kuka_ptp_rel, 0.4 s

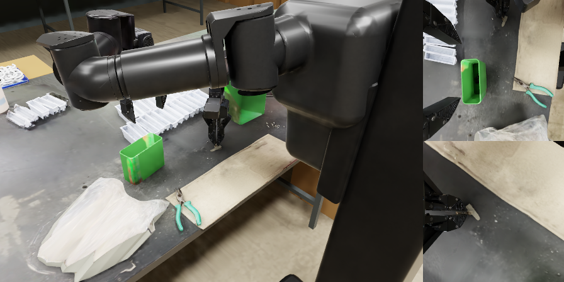R joints -65 -23 96 -99 21 36 75, 376 -5 24, 0 0 -100, 73 68 0, 5. L joints -82 59 -85 -100 -11 -37 -84, 413 240 192, 0 0 -100, -21 98 0, 103. Camera -404 630 740, 64 -50 -58, -62 -79 0

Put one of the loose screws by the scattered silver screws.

R: PTP_REL {A1 -0.68, A2 -1.69, A3 -0.46, A4 -2.73, A5 -0.07, A6 0.69, A7 1.03}
R: GRIP(0.0)
L: GRIP(102.5)
